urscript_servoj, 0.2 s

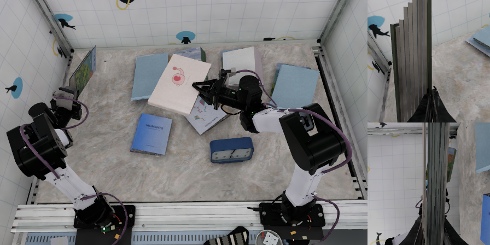R joints 26 103 47 54 -41 90, 378 -10 199, 42 91 -3, -3 -2 -100, 15. L joints 32 105 37 54 44 25, 421 435 124, 96 -20 -17, -24 -93 -27, 2. Camera -172 -7 943, 49 5 -87, 0 -100 -5
servoj([0.4613, 1.7959, 0.8195, 0.9438, -0.7180, 1.5736]) # right
rq_move(213) # right
servoj([0.5547, 1.8321, 0.6463, 0.9392, 0.7599, 0.4375]) # left
rq_move(250) # left

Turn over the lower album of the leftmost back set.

rq_move(255) # right
servoj([0.5737, 1.8118, 0.6681, 0.8146, 0.7679, 1.1404]) # left
rq_move(255) # left
